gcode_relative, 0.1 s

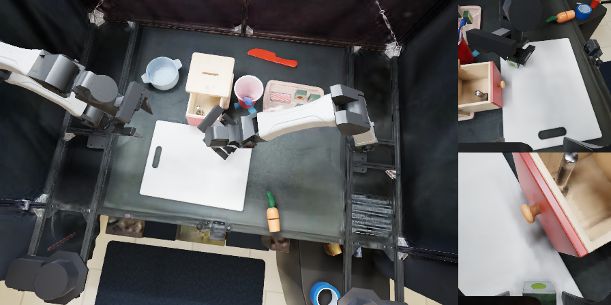R -46 0 33, 27 40 -88, 85 -53 1, 66. L -57 238 210, -15 -68 -72, -98 21 0, 74. Camera -294 -23 954, 23 1 -97, 9 -100 1

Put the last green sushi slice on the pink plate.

T1 G91 G1 X-0.2 Y0.8 Z-0.1 A0.2 B0.0 C0.2 S65.7
T2 G91 G1 X0.0 Y0.0 Z0.0 A0.0 B0.0 C0.0 S74.0
